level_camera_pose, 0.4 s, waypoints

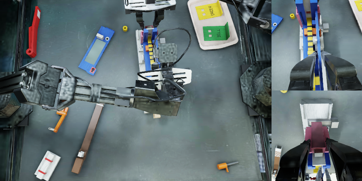R 38 745 404, 0 98 -20, 100 1 9, 26. L 70 745 273, -7 66 75, 100 1 9, 4. Camera 874, -1 97 24, 100 1 0
R509686351500598480600501509026 L517686318493566575600501509004

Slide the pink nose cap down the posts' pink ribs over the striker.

R509689351501598481600501509000 L518686318493566574600499510000
